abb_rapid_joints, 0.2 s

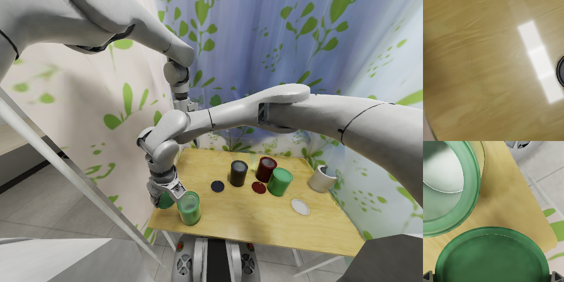R joints 18 3 -101 -96 -31 36 64, 180 225 185, 16 21 -96, -79 62 1, 83. L joints -56 2 154 -59 -133 70 -22, 417 149 304, 0 0 -100, -50 -87 0, 119. Base. Camera -114 26 696, 81 -1 -58, -1 -100 0
T_ROB_R: MoveAbsJ [17.7,2.9,-100.7,-95.9,-31.3,36.5,63.9], vmax, fine, tool0;
T_ROB_R: g_MoveTo 82.6;
T_ROB_L: MoveAbsJ [-55.6,2.3,153.8,-59.0,-132.6,69.9,-22.4], vmax, fine, tool0;
T_ROB_L: g_MoveTo 119.0;
Set_base [0.0,0.0,0.0];

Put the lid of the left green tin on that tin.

T_ROB_R: MoveAbsJ [19.6,-5.1,-102.0,-104.2,-35.5,41.3,58.6], vmax, fine, tool0;
T_ROB_R: g_MoveTo 59.8;
Set_base [-0.1,-0.1,0.0];
